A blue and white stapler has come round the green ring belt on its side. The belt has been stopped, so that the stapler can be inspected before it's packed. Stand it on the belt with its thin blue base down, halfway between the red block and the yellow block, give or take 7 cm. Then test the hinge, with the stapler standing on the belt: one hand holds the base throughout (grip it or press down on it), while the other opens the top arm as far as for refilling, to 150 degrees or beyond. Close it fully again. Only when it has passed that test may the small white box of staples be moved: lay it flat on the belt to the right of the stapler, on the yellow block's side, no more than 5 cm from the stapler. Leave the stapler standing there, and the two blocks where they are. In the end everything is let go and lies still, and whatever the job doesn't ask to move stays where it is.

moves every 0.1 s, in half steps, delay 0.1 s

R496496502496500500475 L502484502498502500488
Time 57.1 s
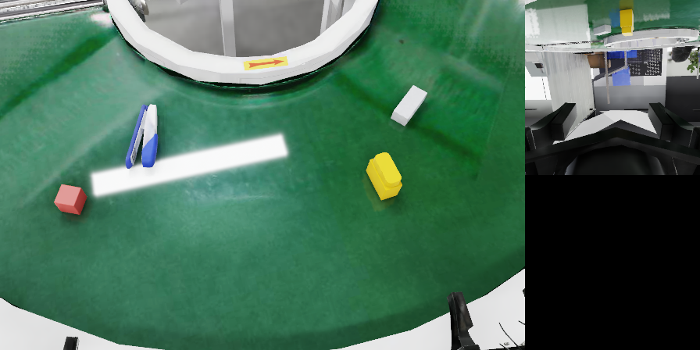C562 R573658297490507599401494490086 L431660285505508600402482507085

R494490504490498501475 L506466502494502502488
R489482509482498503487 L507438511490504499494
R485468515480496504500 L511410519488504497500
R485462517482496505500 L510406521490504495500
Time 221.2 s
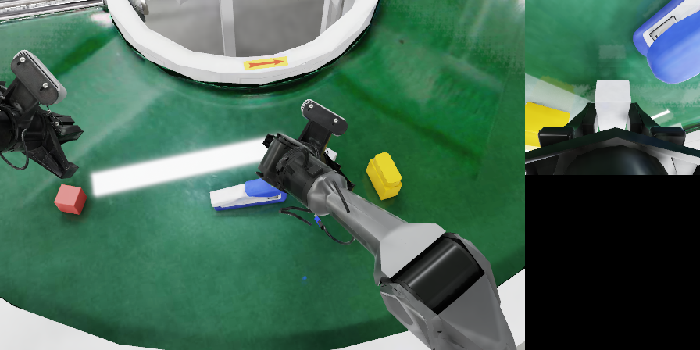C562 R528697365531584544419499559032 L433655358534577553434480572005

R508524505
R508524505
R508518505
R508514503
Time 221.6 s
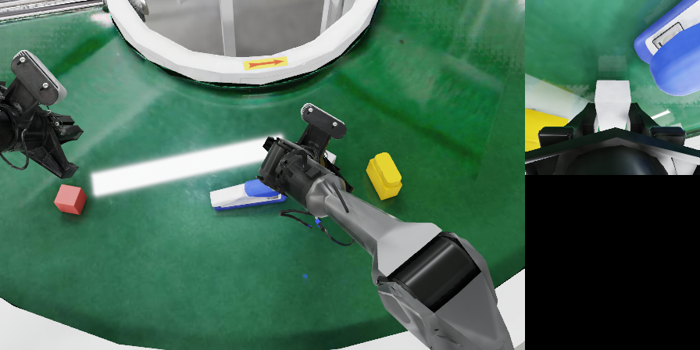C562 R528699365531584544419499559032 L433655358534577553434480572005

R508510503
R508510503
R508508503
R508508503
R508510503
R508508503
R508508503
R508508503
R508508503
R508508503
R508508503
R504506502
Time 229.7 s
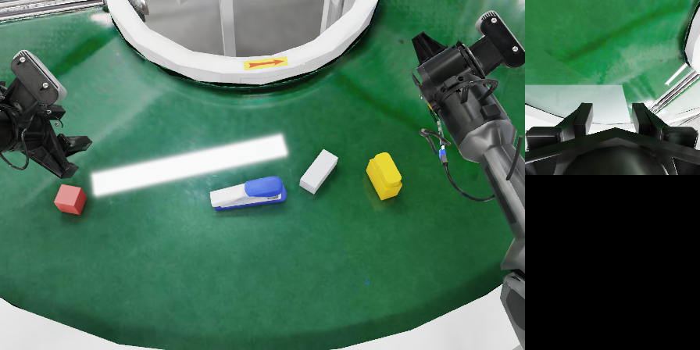C562 R575655374538577552447472580047 L433655358534577553434480572048

hold
hold
hold
hold
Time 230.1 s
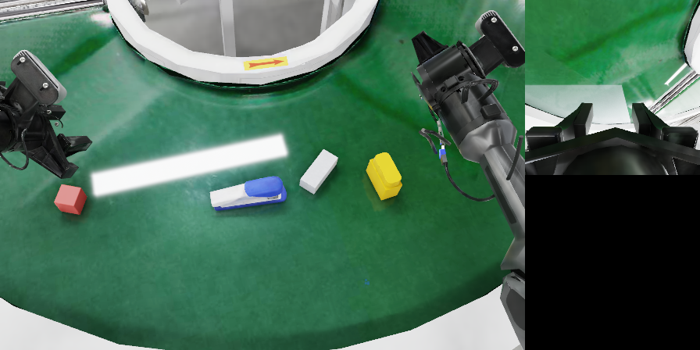C562 R575655374537577552447472580047 L433655358534577553434480572048

hold
hold
hold
hold
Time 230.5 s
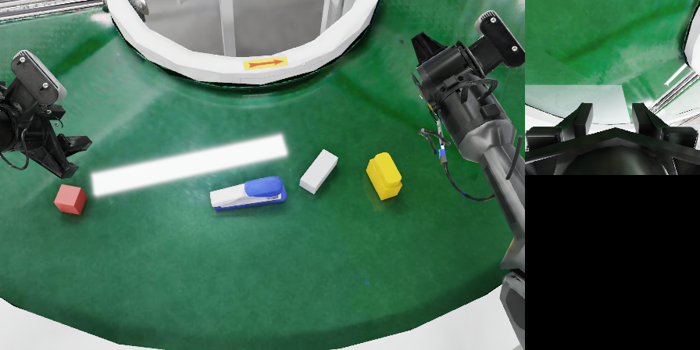C562 R575655374537577552447472580047 L433655358534577553434480572048

hold
hold
hold
hold
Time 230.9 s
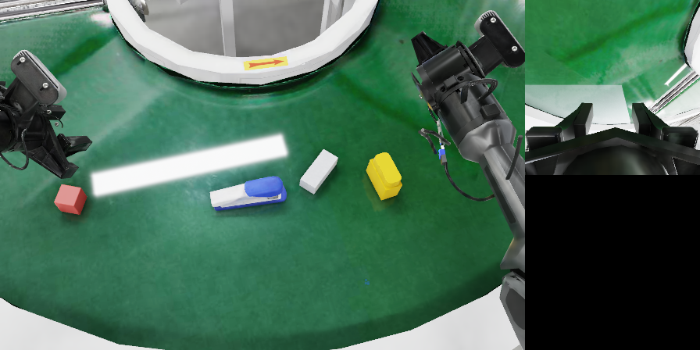C562 R575655374537577552447472580047 L433655358534577553434480572048

done
